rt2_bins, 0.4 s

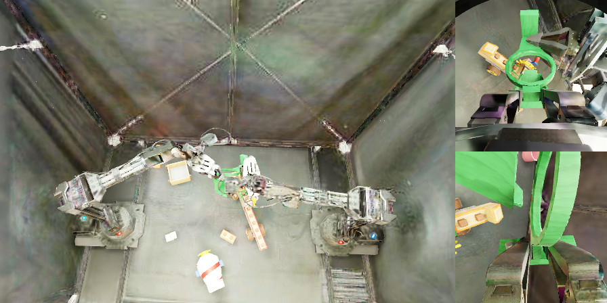R 189 -47 256, 60 38 -71, 70 18 69, 9. L 139 39 296, -12 -68 -72, -47 -60 65, 24. Camera -219 11 1244, 44 0 -90, 3 -100 2

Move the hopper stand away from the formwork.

0 127 128 130 128 127 128 255 127 128 128 128 128 128 84
